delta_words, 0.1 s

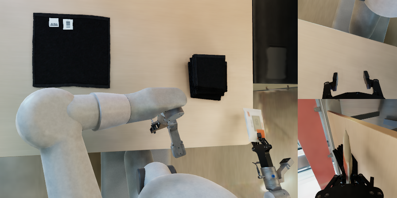R 664 812 -142, -6 32 94, -8 94 -33, 8. L 220 840 -100, 13 91 -39, -94 0 -33, 55. Camera 1017, 20 98 3, 98 -20 0

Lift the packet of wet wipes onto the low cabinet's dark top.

R right 51 up 2 away 48 tipnear 2 cw 6 close 8 L right 0 tipaway 0 close 2
